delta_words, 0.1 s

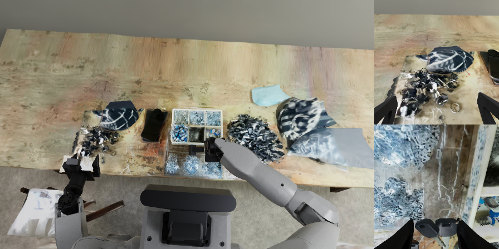R 115 1265 369, -3 99 14, 1 -14 99, 47. L -404 1157 321, 8 34 94, 100 -3 -7, 89. Camera 1331, 1 93 37, 100 -1 0

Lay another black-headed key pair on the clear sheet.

R left 30 down 17 away 5 tipaway 1 cw 1 tipleft 1 close 18 L right 0
